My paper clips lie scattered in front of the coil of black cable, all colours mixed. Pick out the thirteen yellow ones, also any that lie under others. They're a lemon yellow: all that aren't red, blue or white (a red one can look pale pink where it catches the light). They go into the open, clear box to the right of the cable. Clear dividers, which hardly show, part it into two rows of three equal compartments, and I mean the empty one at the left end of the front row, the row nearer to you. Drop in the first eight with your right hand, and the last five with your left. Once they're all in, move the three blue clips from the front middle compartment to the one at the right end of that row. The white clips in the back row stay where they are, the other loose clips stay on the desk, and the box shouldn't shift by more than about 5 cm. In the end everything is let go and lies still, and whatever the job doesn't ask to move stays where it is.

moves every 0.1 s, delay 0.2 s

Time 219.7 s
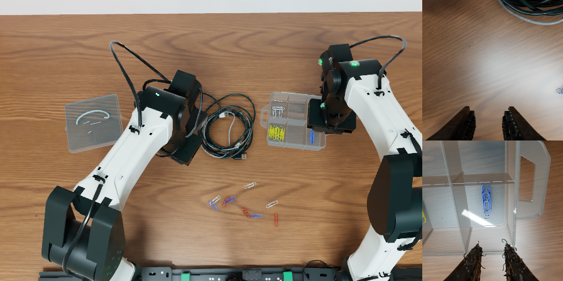C570 R560705329499600498599500486012 L474699314499600499587500451017

R504481468501499500517
R504483468501499500509
R503484480
R503488483
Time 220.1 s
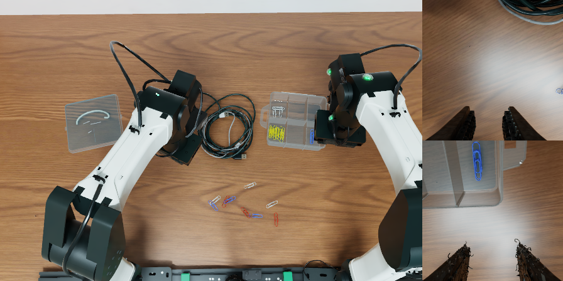C570 R561699319499600498599500486029 L474699314499600499587500451017

R502493483
R502494483
R502493486
R501492490503499500500
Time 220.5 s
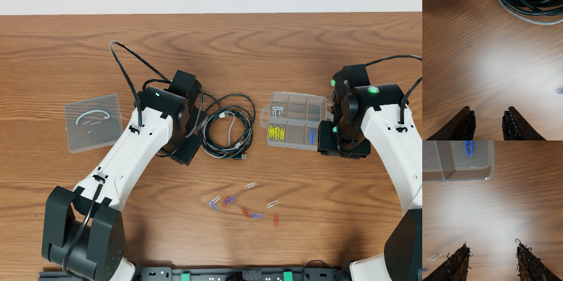C570 R562698312499600497599500486029 L474699314499600499587500451017

R501494493
R501496495
R501497495503499500500
R501497495
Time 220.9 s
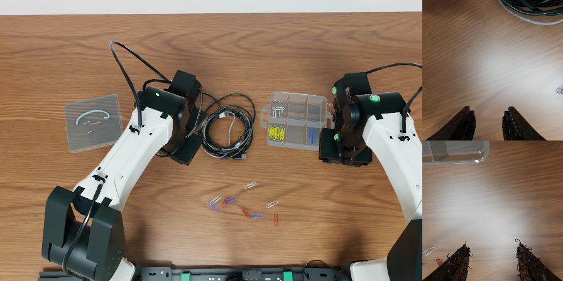C570 R563699308500600496599500486029 L474699314499600499587500451017

R501494497503499500500
R501492499503499501500
R500491501504499501500
R500491500504499500500
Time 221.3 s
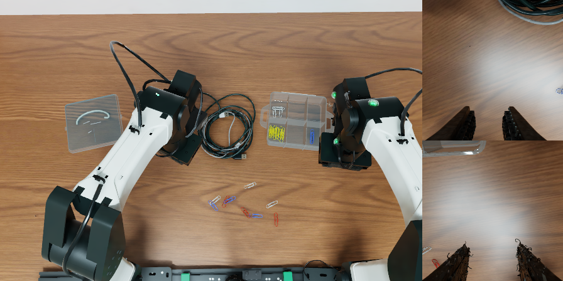C570 R563701307500600495599500486029 L474699314499600499587500451017

R499491500504499500500
R499491500504499501500
R499492501503499500500
R499496500
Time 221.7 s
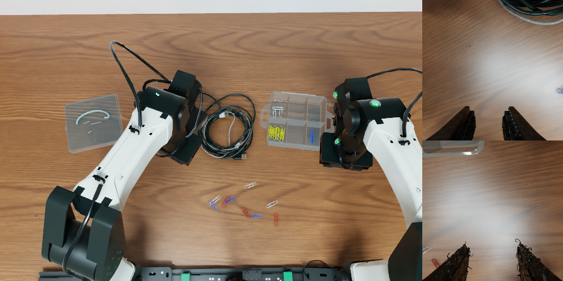C570 R563700307499600496599500486029 L474699314499600499587500451017

hold
hold
hold
hold
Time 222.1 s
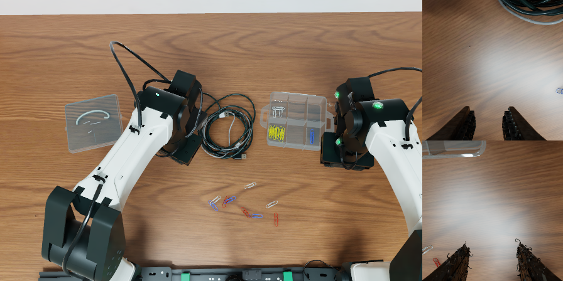C570 R563699307499600498599500486029 L474699314499600499587500451017

hold
hold
hold
hold
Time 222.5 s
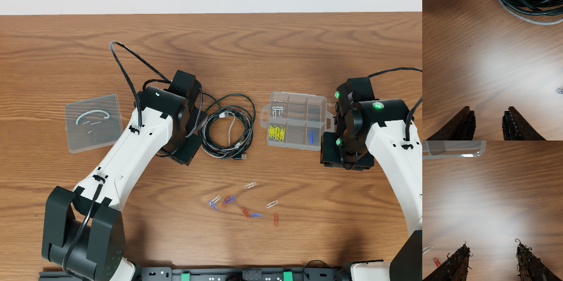C570 R563699307499600498599500486029 L474699314499600499587500451017

hold
hold
hold
hold
